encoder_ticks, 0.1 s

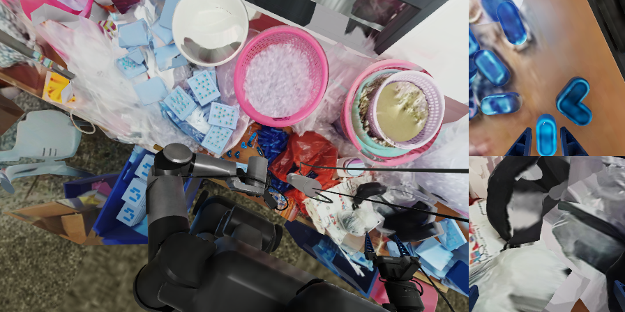R joints 25 -16 -49 -107 95 -73 17, 236 -427 153, 76 27 -60, 35 -94 2, 101. L joints -42 40 -74 -105 -127 -65 -47, 207 63 16, -12 -23 -97, -90 44 0, 21. Camera 228 191 993, 6 3 -100, 43 -90 0
2332,1870,1494,834,3129,1221,2238,101,1566,2501,1210,851,606,1309,1518,21

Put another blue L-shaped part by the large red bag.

2332,1870,1494,834,3129,1221,2238,101,1560,2512,1214,821,610,1293,1505,20
